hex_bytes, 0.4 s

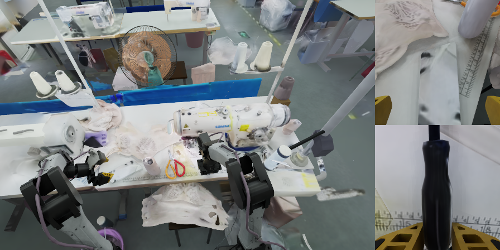R 83 856 412, -1 100 8, 98 0 17, 22. L -379 779 399, 70 60 40, 51 -2 -86, 84. Camera 871, -1 77 64, 100 2 0

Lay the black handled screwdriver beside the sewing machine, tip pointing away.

7267F46E17EB825870F5C8008008008008008001AC
